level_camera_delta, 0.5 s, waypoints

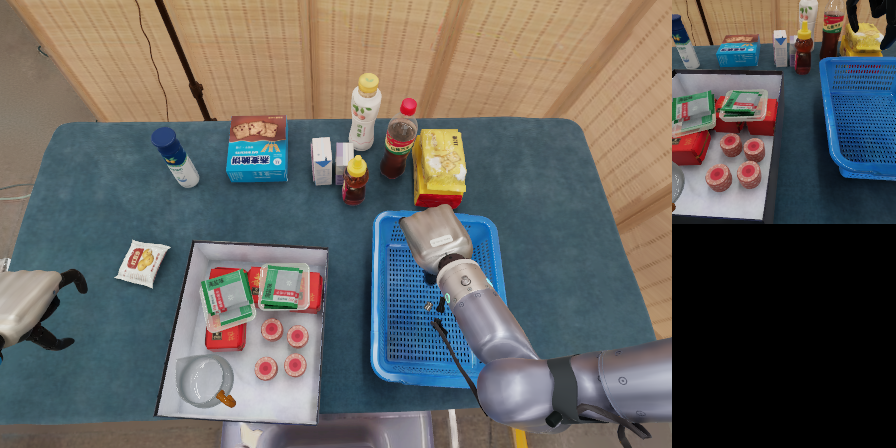R 151 613 223, -17 98 -6, -33 0 94, 70, tips -22 81 126, -36 138 136, -34 80 85, -48 80 71, -62 79 58. L -393 614 124, 17 99 0, 1 0 100, 69, tips -6 80 131, 8 138 143, 19 78 94, 34 77 79, 51 79 68. Camera 831, 2 91 42, 100 -2 0

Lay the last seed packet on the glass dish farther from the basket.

R500500500501500500505t500501499i500499500 L497499498500500499506t500501499i500499500m500500500
